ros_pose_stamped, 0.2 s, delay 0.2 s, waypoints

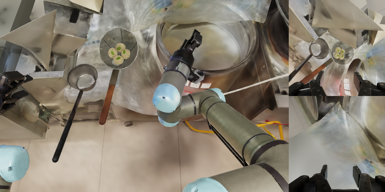R 597 -170 1072, 92 -35 -19, -1 47 -88, 52. L 382 371 1103, 70 -27 -67, 49 -50 71, 59. Camera 64 -17 1681, 44 3 -90, 1 -100 -2
right_pose: {position: {x: 0.5967, y: -0.1696, z: 1.0716}, orientation: {x: -0.284, y: 0.718, z: -0.429, w: 0.469}}
right_gripper: {position: 0.0524}
left_pose: {position: {x: 0.3817, y: 0.3707, z: 1.1028}, orientation: {x: 0.821, y: 0.398, z: 0.279, w: 0.299}}
left_gripper: {position: 0.0591}

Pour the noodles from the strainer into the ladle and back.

right_pose: {position: {x: 0.6423, y: -0.0827, z: 0.9974}, orientation: {x: -0.373, y: 0.662, z: -0.430, w: 0.487}}
right_gripper: {position: 0.0521}
left_pose: {position: {x: 0.3811, y: 0.3709, z: 1.1028}, orientation: {x: 0.819, y: 0.403, z: 0.278, w: 0.299}}
left_gripper: {position: 0.0592}
